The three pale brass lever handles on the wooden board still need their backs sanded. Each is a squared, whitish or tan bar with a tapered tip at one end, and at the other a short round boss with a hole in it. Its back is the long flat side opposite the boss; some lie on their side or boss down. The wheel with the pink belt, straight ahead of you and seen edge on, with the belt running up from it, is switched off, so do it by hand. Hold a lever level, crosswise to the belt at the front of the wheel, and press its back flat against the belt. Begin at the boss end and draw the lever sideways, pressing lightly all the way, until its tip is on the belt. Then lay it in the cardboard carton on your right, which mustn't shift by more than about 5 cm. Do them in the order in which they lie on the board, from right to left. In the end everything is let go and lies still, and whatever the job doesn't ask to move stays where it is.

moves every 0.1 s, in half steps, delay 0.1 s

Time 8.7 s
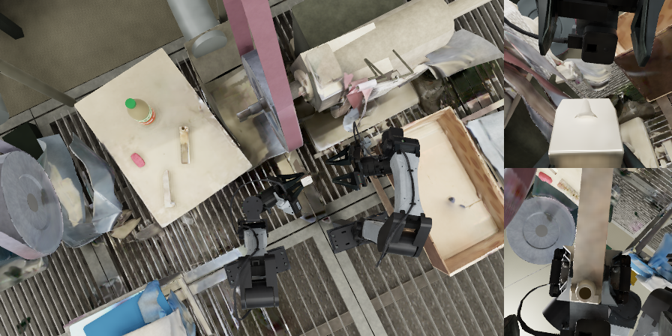C586 R559824269409542492534561429072 L542829264587503549540554426027

L511474496521508504490
L506472499521506504490
L504472500520504502490
L503472501518504503490
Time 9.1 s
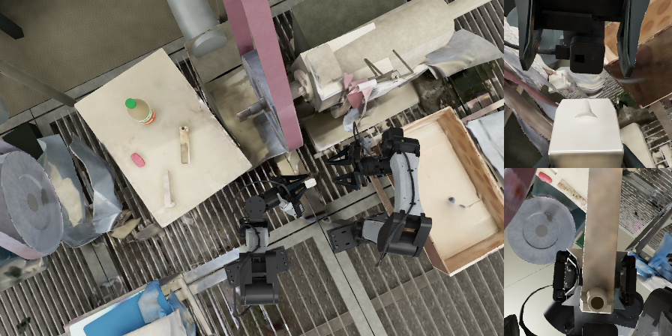C586 R559824269409542492534561429072 L544829263589502546537557427027

L503474501515504502490
L502474499515504502490
L503472501517504501490
L501474502515502502490
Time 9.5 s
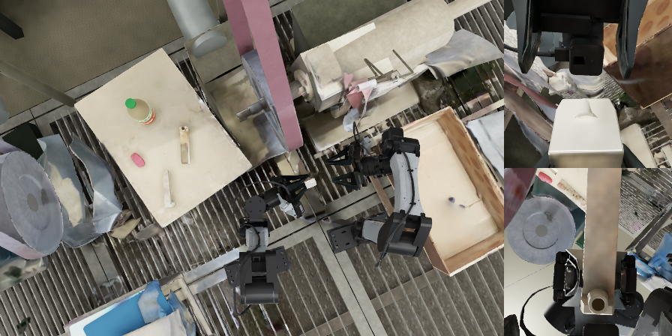C586 R559824269409542492534561429072 L544828263589502545536559427027

L500478504510502501490
L500484504507500500490
L500494504
hold
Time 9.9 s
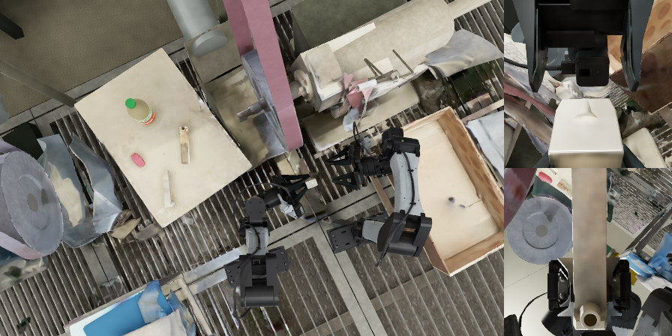C586 R559824269409542492534561429072 L544826263590500544535562430027

hold
hold
hold
hold
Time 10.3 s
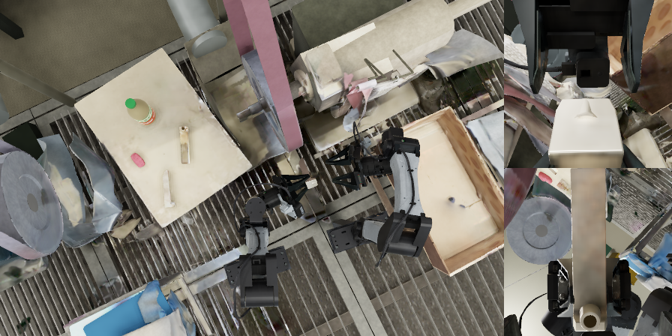C586 R559824269409542492534561429072 L544825263590500544535563430027

hold
hold
R495502499502500499526
R488506500502500499526
